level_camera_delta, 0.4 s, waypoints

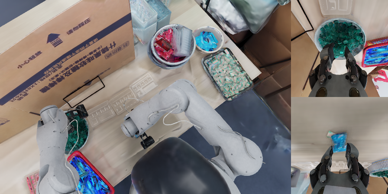R -59 1278 139, 0 100 1, -81 0 -58, 41. L -392 1183 148, 0 100 0, 49 0 -87, 30. Camera 1306, 0 97 25, 100 0 0

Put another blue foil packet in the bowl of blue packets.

R503516496499500499501 L500500500
